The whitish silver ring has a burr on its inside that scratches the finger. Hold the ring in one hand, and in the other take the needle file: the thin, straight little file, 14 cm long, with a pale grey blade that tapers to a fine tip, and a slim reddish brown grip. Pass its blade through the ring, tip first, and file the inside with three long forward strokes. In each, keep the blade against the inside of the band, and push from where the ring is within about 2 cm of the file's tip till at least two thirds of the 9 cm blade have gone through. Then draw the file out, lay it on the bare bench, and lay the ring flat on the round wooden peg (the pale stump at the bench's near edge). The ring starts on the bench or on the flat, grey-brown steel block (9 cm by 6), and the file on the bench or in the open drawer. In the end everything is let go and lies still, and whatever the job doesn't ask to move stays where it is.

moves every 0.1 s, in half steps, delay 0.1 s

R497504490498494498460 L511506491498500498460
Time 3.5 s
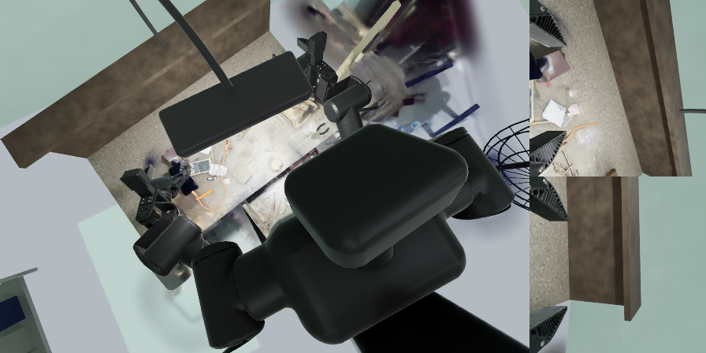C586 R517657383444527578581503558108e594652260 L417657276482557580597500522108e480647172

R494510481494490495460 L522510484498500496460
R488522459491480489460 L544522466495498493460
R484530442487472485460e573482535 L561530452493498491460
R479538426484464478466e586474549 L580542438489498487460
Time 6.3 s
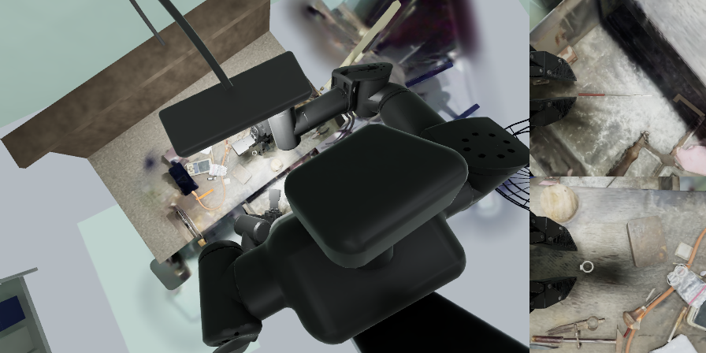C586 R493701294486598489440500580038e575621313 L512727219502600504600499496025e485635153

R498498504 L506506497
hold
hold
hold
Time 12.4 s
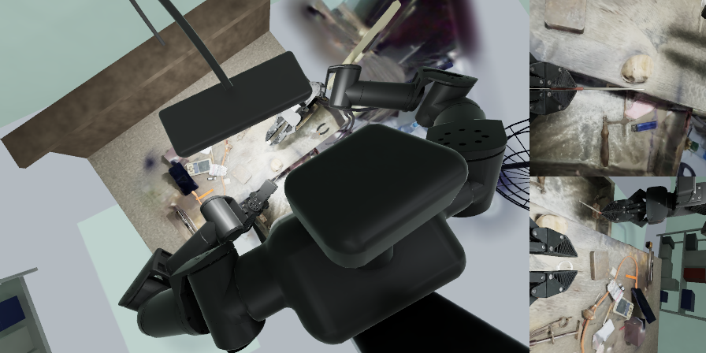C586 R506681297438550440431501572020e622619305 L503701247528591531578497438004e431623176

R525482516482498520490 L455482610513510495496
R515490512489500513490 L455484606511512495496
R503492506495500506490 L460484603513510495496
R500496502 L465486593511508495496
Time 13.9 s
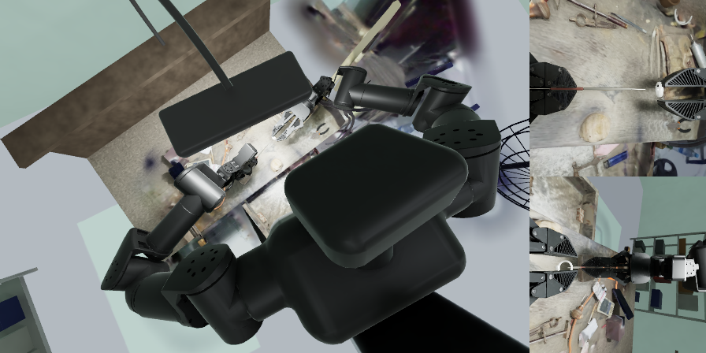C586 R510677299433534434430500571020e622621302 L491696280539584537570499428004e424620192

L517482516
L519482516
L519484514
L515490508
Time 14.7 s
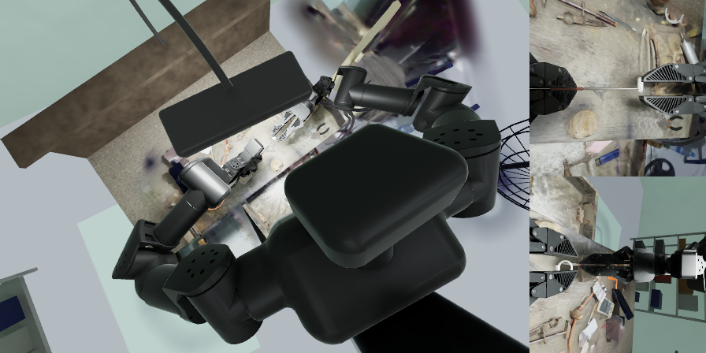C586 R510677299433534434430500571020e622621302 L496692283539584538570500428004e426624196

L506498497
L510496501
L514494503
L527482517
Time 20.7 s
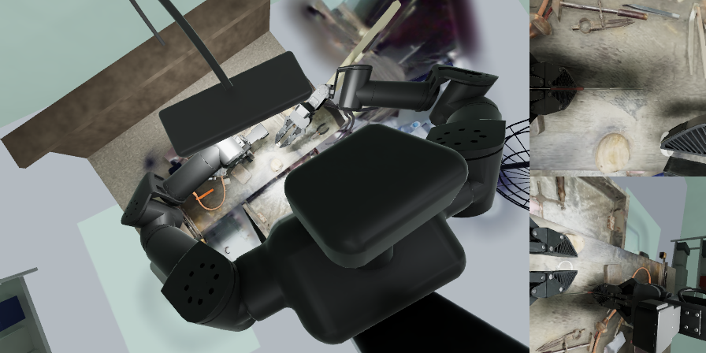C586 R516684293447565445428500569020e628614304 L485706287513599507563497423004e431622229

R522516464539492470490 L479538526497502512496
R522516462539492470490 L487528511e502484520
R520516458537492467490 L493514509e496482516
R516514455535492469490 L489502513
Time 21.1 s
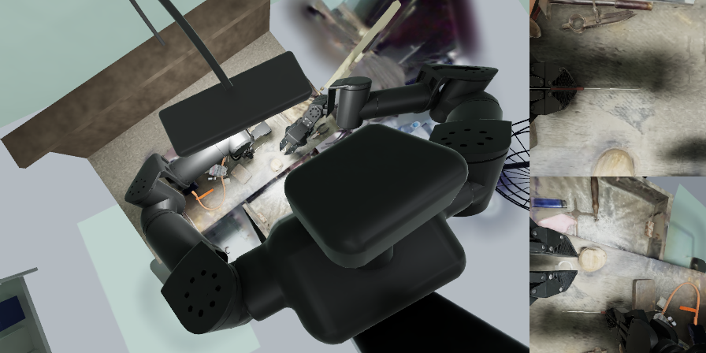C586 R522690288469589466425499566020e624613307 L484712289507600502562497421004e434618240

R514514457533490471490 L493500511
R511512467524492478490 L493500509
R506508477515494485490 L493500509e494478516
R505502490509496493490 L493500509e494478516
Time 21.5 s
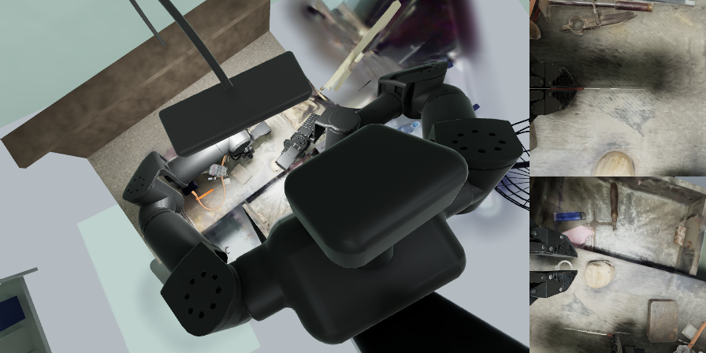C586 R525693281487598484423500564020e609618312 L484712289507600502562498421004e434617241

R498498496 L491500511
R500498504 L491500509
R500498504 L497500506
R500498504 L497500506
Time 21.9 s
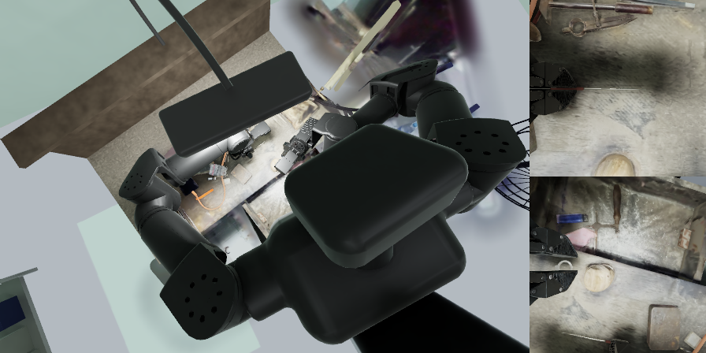C586 R525694280489598486422500562020e605618313 L483713290506600503562498421004e433615242

R500498504 L497500506
L498500504
L498500504
L498500504
R490502495 L498498504502500500521
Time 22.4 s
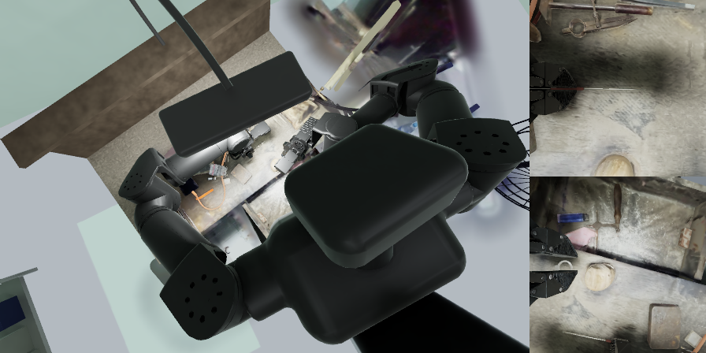C586 R525693281489598486422500562020e604618313 L483713290506600503562499421004e433614242

R479506490 L500498504502500500521
R462514480 L498498502500500500518
R452520475 L500498500500500500507e497478514
R454528475 L500492502e494472516
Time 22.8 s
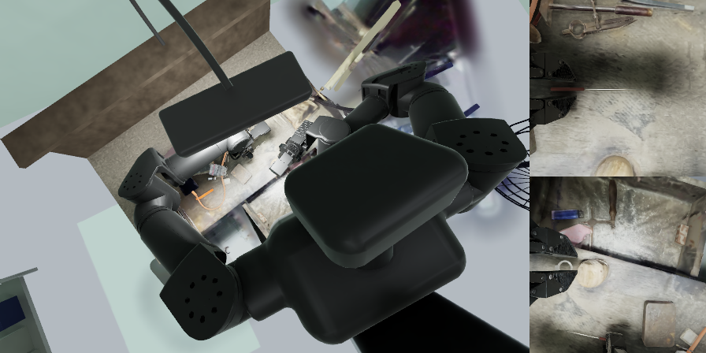C586 R520695279489599487422500562020e599621313 L483713290506600503562499422023e433614242

R464534476 L496484504
R484532482 L494468501502500498500
R495524485e504522480 L488456499503500494500
R503514492e510518485 L470444503507502491500e450436473
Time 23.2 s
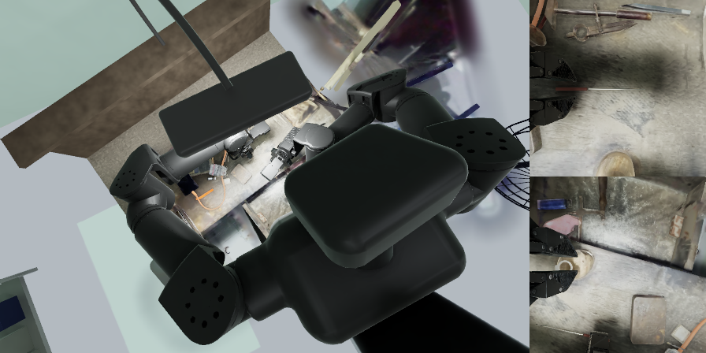C586 R514700276489599488422499562020e592625311 L482708290506600504562499421024e430609242

R503510488 L460438502511504487500e438424454
R501504494 L438434500514504485500
R501504494 L434436498516504481500
R501502494 L438442498514504481500
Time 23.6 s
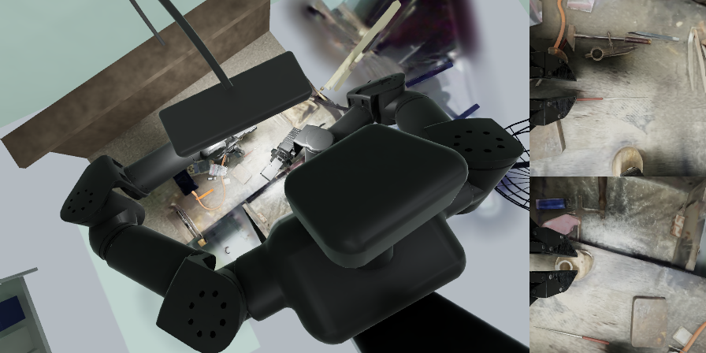C586 R514701276489599487422499562020e593626310 L473696291517598511559499419024e419597232

R501502494 L446450495512502483500
R500502496 L462466496509502489500
L476478496505500492500
Re507508493 L494490497
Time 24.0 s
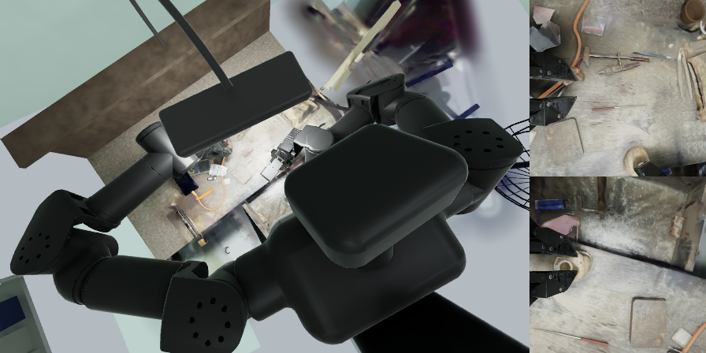C586 R514701275489599487422500562020e593627309 L463688291527595518557500418024e412589216

Re507508493 L500496500
R502502496 L504498498
hold
hold
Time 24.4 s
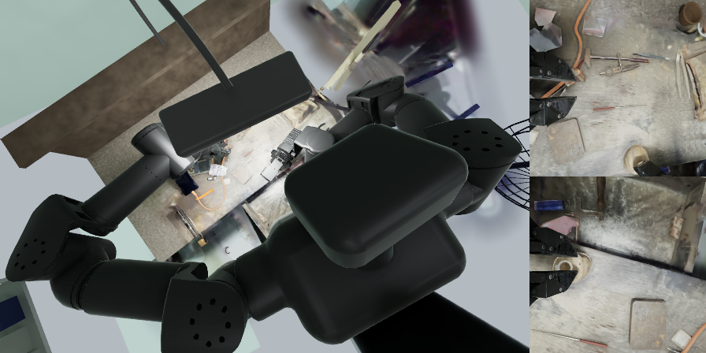C586 R514701275489598486422500562020e593628308 L462687291527594519557500418024e412588214

hold
hold
hold
R500504500
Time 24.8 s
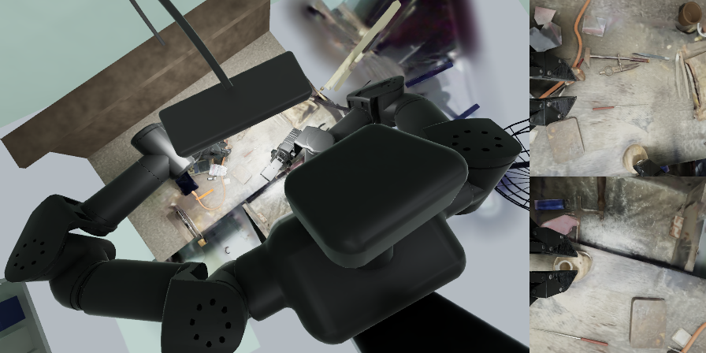C586 R514701275489599487422500562020e593628308 L463687290528594519557499418024e412588214

R500506500
R502508502
R500508502
R500508502
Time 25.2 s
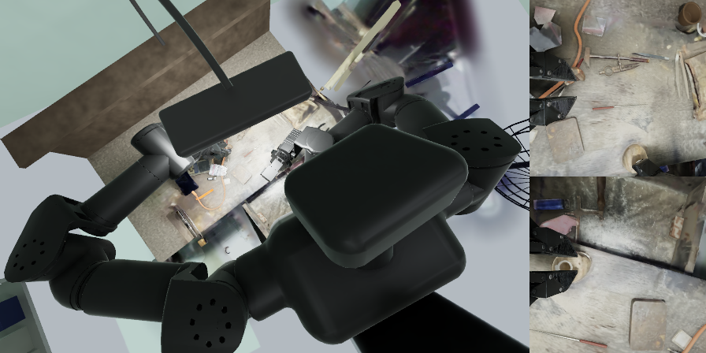C586 R514702275489598486422500562020e594628308 L463687290528594519557499418024e412588214

R500508500
R500508500e509512487
R500500500
R500500500
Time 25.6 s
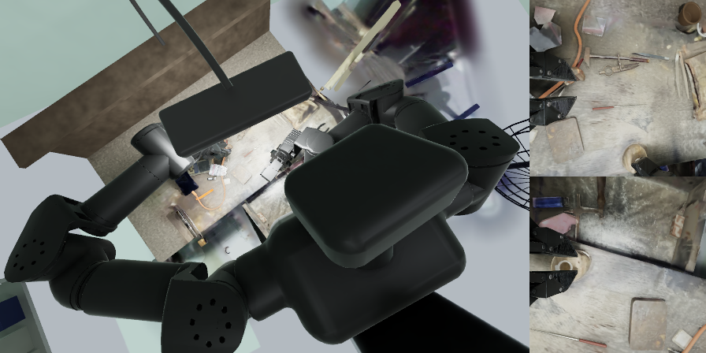C586 R514703275489598487421499562020e594629307 L463687290528594519557499418024e412588214

hold
hold
hold
R500500502500500500518
R500500502500500500518
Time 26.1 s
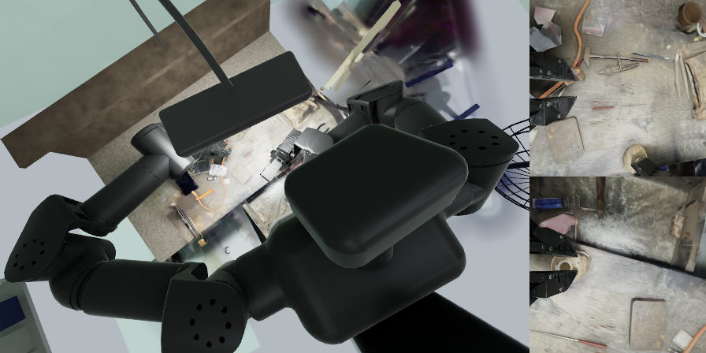C586 R514703275489598486422500562020e594630306 L463687290528594519557499418024e412588214

R500500502502498502516
R500498502502500502507
R500490500
R500484500
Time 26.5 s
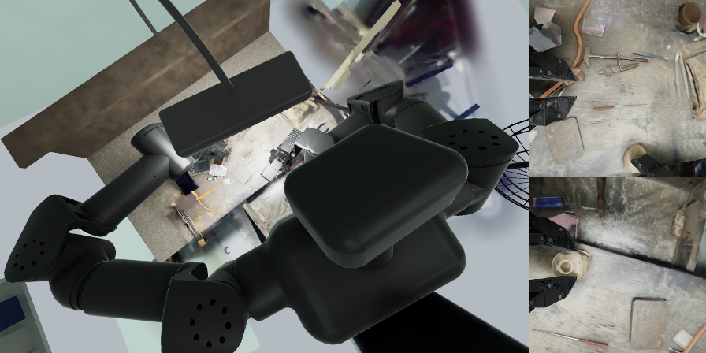C586 R514703275489598487422499562037e595629307 L463687290528594519557499418024e412588214

R505468511496500504500
R512456523493504507500e553492497
R526450547488510515500e602486484
R541452548480512518500
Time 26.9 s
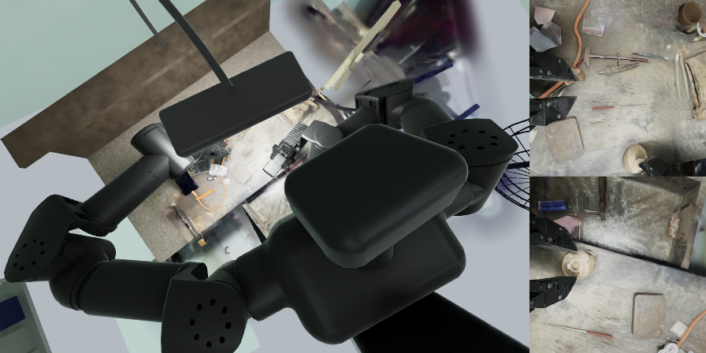C586 R516696278485597483422499563037e602627306 L463687290528594519557499418024e412588214

R548458563480516518500
R546464563482516518500
R538478548487512513500
R527488537493510507500
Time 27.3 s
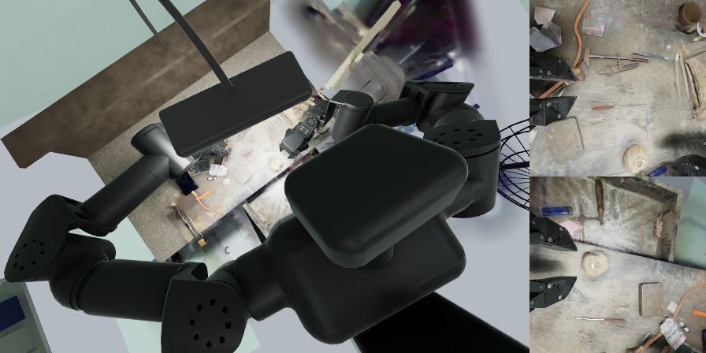C586 R524688288471591471428500569037e624620301 L463687290528594519557499418024e412588214

R512496517498506504500
R505500507
hold
hold
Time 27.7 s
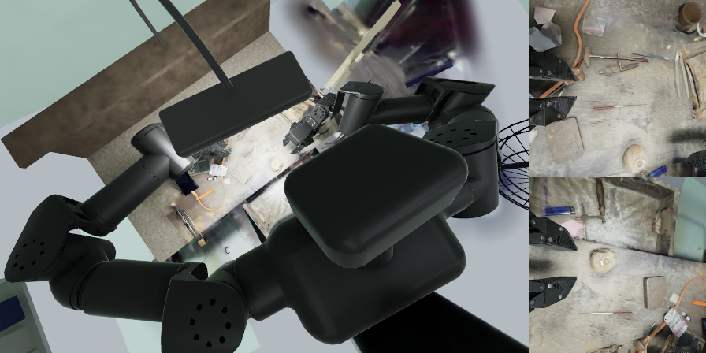C586 R526687291468590470431499572037e630617300 L463687290528594519557499418024e412588214

hold
hold
hold
hold
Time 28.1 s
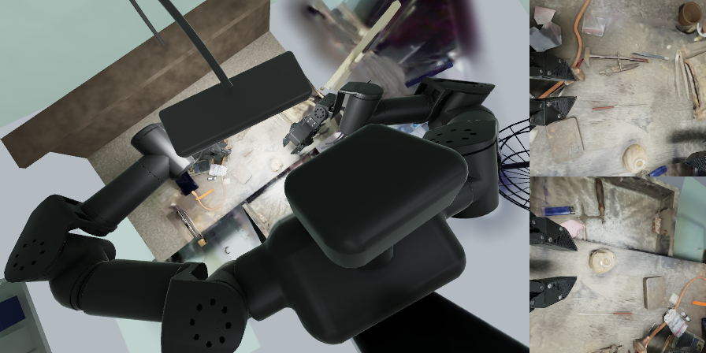C586 R526687291468590470431499572037e630617300 L463687290528594519557499418024e412588214

hold
hold
hold
hold
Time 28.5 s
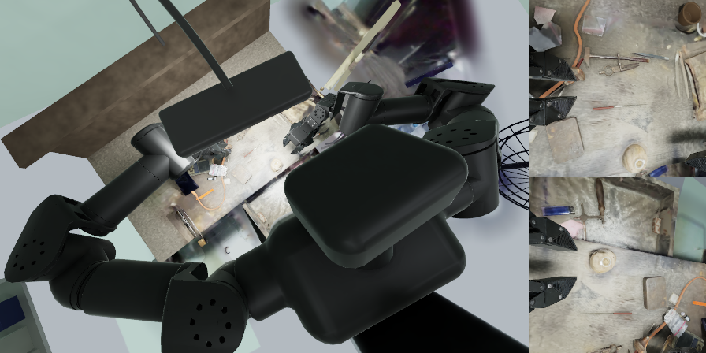C586 R526687291468590470431499572037e630617299 L463687290528594519557499418024e412588214

hold
hold
hold
hold
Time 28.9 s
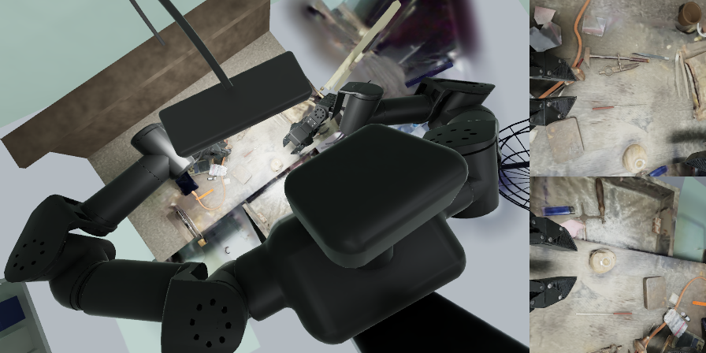C586 R526687291468590470431499572037e630617299 L463687290528594519557499418024e412588214

done
